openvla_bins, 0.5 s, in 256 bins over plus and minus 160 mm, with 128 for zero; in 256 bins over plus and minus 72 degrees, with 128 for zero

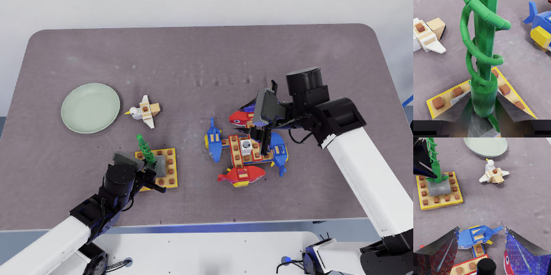R 83 -43 682, -72 2 69, 21 -94 25, 46. L -162 75 817, 32 -44 84, 91 37 -16, 22. Camera 866, 1 -41 -91

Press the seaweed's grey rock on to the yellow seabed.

128 128 128 128 128 128 133 128 127 128 128 128 128 0
